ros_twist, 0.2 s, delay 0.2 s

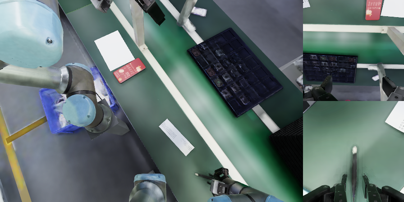R 314 -280 33, -10 12 -99, 74 67 1, 29. L 375 315 425, 49 -2 -87, 0 100 -3, 88. Camera 175 11 765, 14 22 -96, 84 -54 0

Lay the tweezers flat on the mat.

right_twist: {linear: {x: -0.006, y: 0.004, z: -0.014}, angular: {x: -0.04, y: -0.04, z: -0.04}}
right_gripper: {position: 0.030}
left_twist: {linear: {x: 0.000, y: 0.000, z: 0.000}, angular: {x: 0.00, y: 0.00, z: 0.00}}
left_gripper: {position: 0.088}
